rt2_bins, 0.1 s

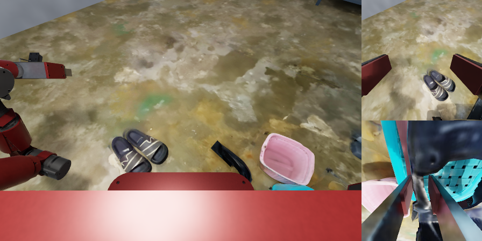R 185 -605 250, 6 4 -100, -80 59 -3, 23. L 564 437 608, 73 3 -68, 3 -100 -2, 92. Base. Camera 95 1 1008, 56 0 -83, 0 -100 0

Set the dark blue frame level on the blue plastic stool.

0 130 127 126 128 126 127 255 128 128 128 128 128 128 1 128 128 128
